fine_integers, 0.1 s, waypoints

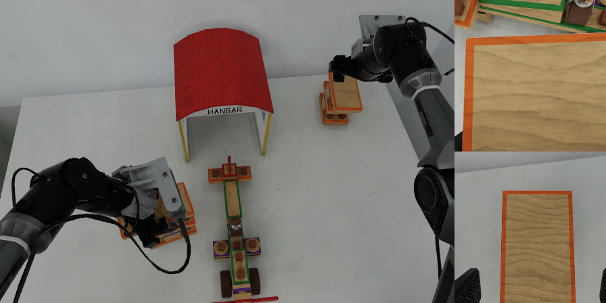R 543 -306 173, 48 -7 -88, -14 -99 0, 74. L 277 124 155, 11 -46 -88, -97 -26 1, 63. Camera 31 36 772, 50 -6 -86, -11 -99 0
54282,-30562,17344,29981,-2099,7721,7393,27690,12404,15539,22148,-16884,5397,6323

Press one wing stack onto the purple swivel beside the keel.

54378,-30595,17329,29998,-2060,7695,7502,24428,9812,15931,20515,-18007,4996,2296
